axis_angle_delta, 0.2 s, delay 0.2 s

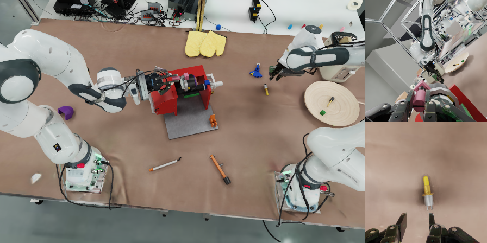R 549 -440 86, 0 11 -99, -14 98 11, 34. L 342 105 286, 31 -95 1, -71 -23 -67, 17. Camera -283 28 1110, 44 3 -90, 9 -100 1

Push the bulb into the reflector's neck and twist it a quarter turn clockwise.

right position: -0.9 1.4 -2.6; rotation: 0.77 0.08 0.64 10.9; gripper: 3.4
left position: 0.2 -1.0 -0.2; rotation: 0.56 -0.59 0.58 1.0; gripper: 0.0
